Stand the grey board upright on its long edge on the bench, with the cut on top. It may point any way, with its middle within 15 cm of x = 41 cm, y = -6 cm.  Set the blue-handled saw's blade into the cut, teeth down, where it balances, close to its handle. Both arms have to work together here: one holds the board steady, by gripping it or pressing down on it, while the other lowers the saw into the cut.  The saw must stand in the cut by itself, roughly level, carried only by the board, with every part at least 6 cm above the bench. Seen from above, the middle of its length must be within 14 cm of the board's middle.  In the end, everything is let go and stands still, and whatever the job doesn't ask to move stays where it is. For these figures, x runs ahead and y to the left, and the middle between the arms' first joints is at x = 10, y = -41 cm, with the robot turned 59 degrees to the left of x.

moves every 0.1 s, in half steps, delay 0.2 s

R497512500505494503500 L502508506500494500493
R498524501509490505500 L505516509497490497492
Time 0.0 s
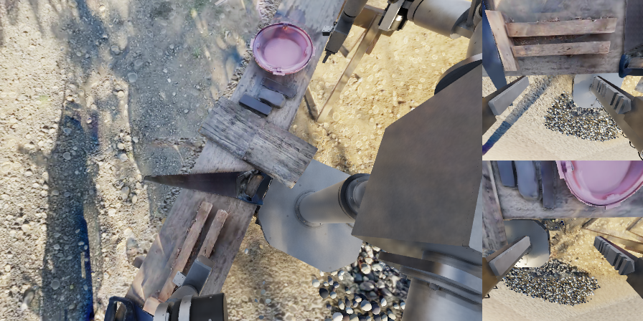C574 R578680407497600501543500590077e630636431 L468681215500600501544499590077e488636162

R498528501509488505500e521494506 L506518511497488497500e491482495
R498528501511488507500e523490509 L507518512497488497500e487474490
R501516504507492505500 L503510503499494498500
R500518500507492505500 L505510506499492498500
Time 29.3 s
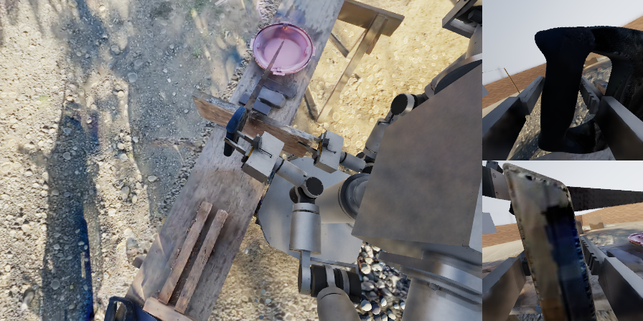C574 R552701330409483539536518592040e636673348 L488662318415484551542538582039e543669217

L498502504
L498502504502500499490
L498504501
L500504500
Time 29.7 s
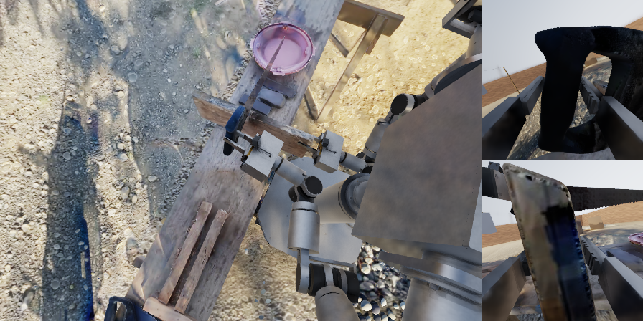C574 R552701330409483539536518592040e636673348 L487662318415485551543536583039e542669218

L500504500
L500504500
L500504500
hold
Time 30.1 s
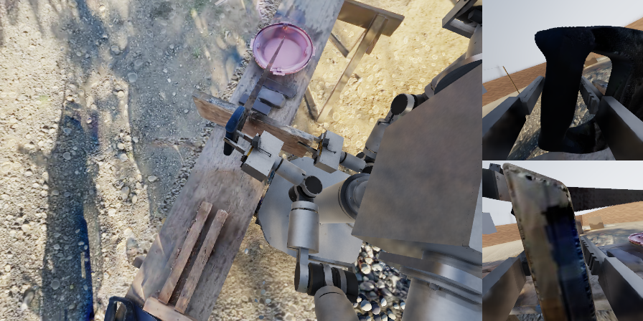C574 R552701330409483539536518592040e636673348 L487663318415485551543536583039e541668218

L500504500
L500504500
L497504500
L500504500
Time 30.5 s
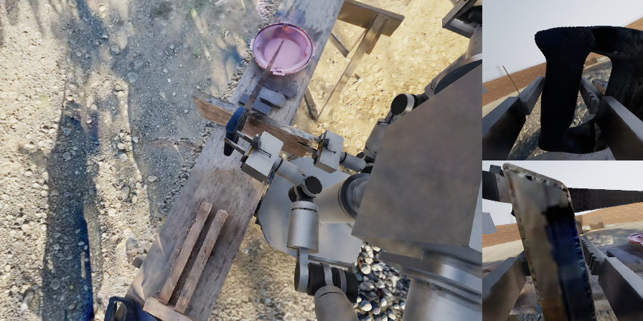C574 R552701330409483539536518592040e636673348 L487664318415485551543536583039e541668218

L500504500
hold
L500504500
L500506500
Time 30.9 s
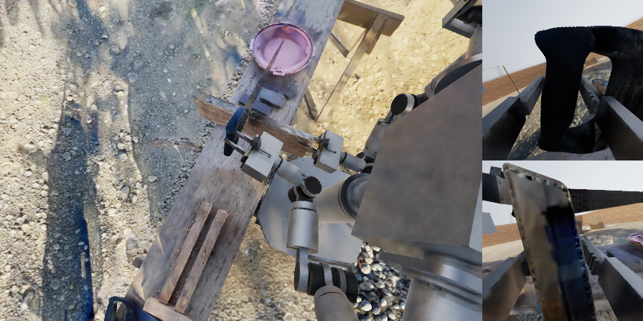C574 R552701330409483539536518592040e636673348 L487664318415485551543536583039e541668218

hold
L500504500
L500504500
L500504500
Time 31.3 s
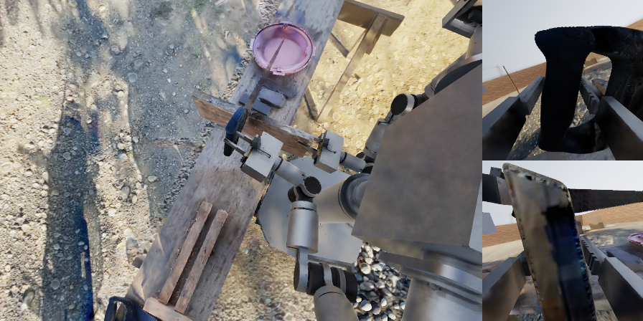C574 R552701330409483539536518592040e636673348 L487665318415484550543535583039e541668218

L500504500
L499506498
L499506498
L500500500
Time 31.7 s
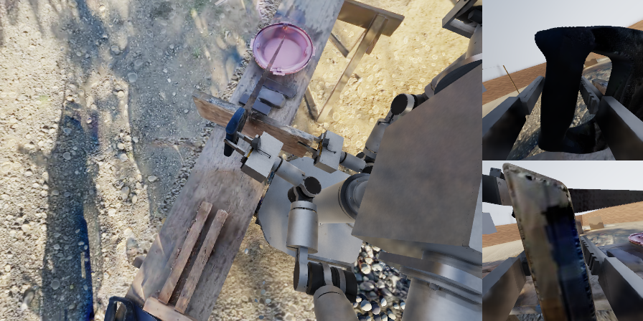C574 R552701330409483539536518592040e636673348 L487665318415484550543534584039e540668218

L500500500
hold
hold
hold
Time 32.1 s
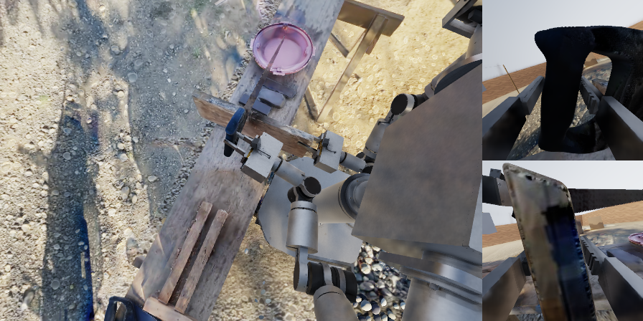C574 R552701330409483539536518592040e636673348 L487665318415484550543534584039e540668218

L502500499
L504498499
L504500499
L503500497
L503500497
L504500499
